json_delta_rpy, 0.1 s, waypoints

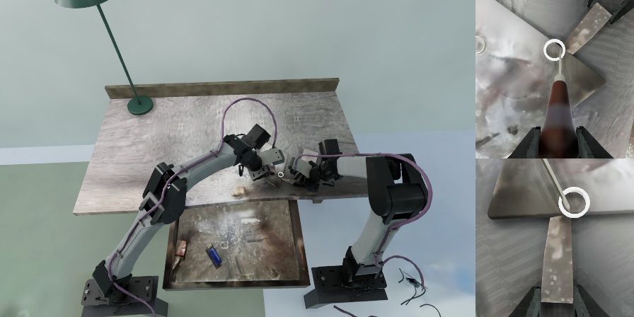R 346 -250 16, 25 50 -83, 91 -41 3, 20. L 364 -124 68, 13 -48 -87, -97 -25 -1, 21. Camera -135 1 884, 57 -3 -82, -5 -100 0

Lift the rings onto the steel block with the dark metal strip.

{"right": {"position": {"x": 0.1, "y": 0.1, "z": -0.1}, "rotation": {"roll": 0.0, "pitch": 0.1, "yaw": 0.1}, "grip": 0.00}, "left": {"position": {"x": -6.5, "y": -4.8, "z": -3.5}, "rotation": {"roll": 0.2, "pitch": 0.0, "yaw": 0.3}, "grip": 0.00}}
